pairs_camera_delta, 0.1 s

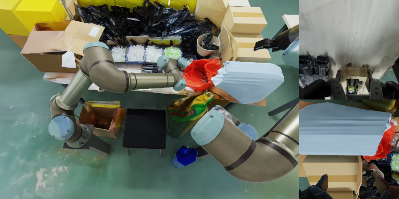R 558 -246 728, 0 -4 100, -100 -4 0, 88. L 5 -132 1132, -64 31 70, -4 90 -44, 45. Camera 972, -1 -44 -90

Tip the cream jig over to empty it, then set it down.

L: position x=-1 y=-13 z=-27 rotation rx=+0.0 ry=-0.1 rz=+0.0 grip=-40
